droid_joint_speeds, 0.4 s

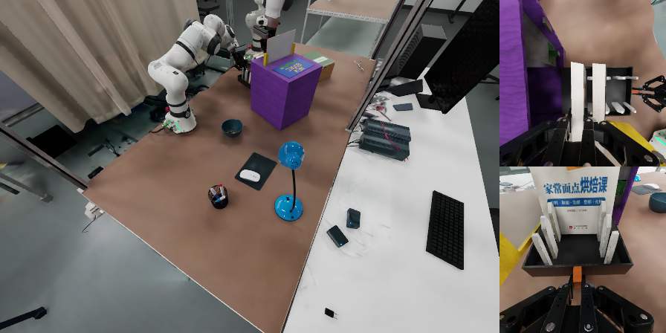R joints 80 62 31 -61 -62 82 139, 76 149 104, 66 -27 -70, -38 -92 0, 15. L joints -26 2 -30 -115 -5 114 58, 294 63 305, -10 -3 -99, -92 37 8, 20. Camera 856 -1144 861, -29 51 -81, 87 49 -1

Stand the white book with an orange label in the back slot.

[0.00, 0.00, 0.00, 0.00, 0.00, 0.00, 0.00, 1.00, 0.00, 0.01, 0.00, 0.02, 0.01, -0.03, -0.03, 0.60]
